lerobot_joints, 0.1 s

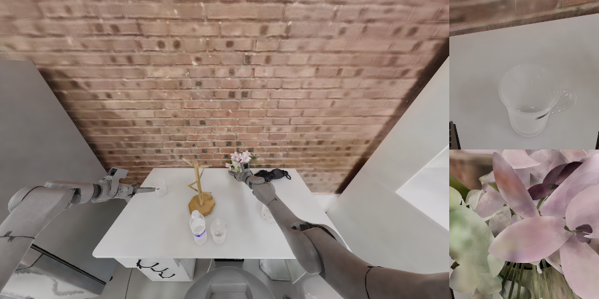R joints -28 2 -12 -56 2 -16 4, 779 -74 59, 85 23 -47, 26 -97 0, 119. L joints 64 44 -27 -105 -18 54 -42, 539 477 155, 68 -19 -71, -27 -96 0, 116. Base. Camera 51 26 721, 84 -1 -54, -1 -100 0
{"right_j1.pos": -27.8, "right_j2.pos": 1.6, "right_j3.pos": -12.1, "right_j4.pos": -56.1, "right_j5.pos": 1.6, "right_j6.pos": -15.8, "right_j7.pos": 3.7, "right_grip.pos": 99, "left_j1.pos": 64.5, "left_j2.pos": 43.6, "left_j3.pos": -27.4, "left_j4.pos": -105.3, "left_j5.pos": -17.9, "left_j6.pos": 54.4, "left_j7.pos": -42.0, "left_grip.pos": 97, "forward.pos": 0.0, "left.pos": 0.0, "turn_left.pos": 0.0}

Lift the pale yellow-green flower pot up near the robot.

{"right_j1.pos": -24.6, "right_j2.pos": 1.9, "right_j3.pos": -12.3, "right_j4.pos": -49.6, "right_j5.pos": 1.9, "right_j6.pos": -12.2, "right_j7.pos": 3.9, "right_grip.pos": 100, "left_j1.pos": 64.5, "left_j2.pos": 43.6, "left_j3.pos": -27.4, "left_j4.pos": -105.3, "left_j5.pos": -17.9, "left_j6.pos": 54.4, "left_j7.pos": -42.0, "left_grip.pos": 98, "forward.pos": 0.0, "left.pos": 0.0, "turn_left.pos": 0.0}
